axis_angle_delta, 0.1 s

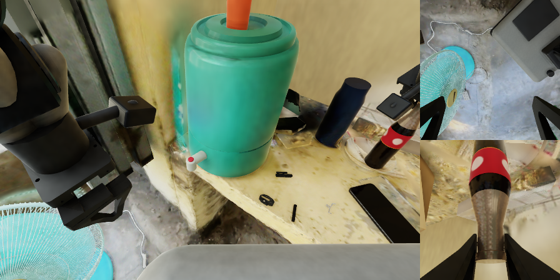R 456 -436 211, 18 -47 -86, 94 35 0, 27. L 217 215 250, 8 -1 -100, -70 -72 -5, 89. Base. Camera 64 59 500, 71 0 -71, 0 -100 0

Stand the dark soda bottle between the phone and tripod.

right position: -0.5 0.4 0.7; rotation: 0.40 0.91 0.12 2.0; gripper: 0.7
base: 0.0 0.0 0.0
